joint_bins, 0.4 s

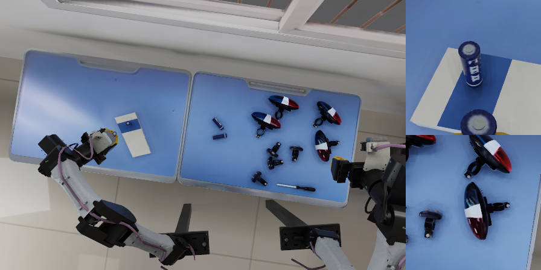R joints -12 77 98 -82 -5 -10, 279 -276 305, 48 -2 -87, -2 -100 1, 94. L joints 44 132 105 -73 52 106, 388 423 79, 48 -64 -60, -83 -56 -5, 13. Camera 333 132 1217, 4 -1 -100, -5 -100 0

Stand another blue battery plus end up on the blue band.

128 128 128 128 128 128 255 127 134 114 155 153 118 0
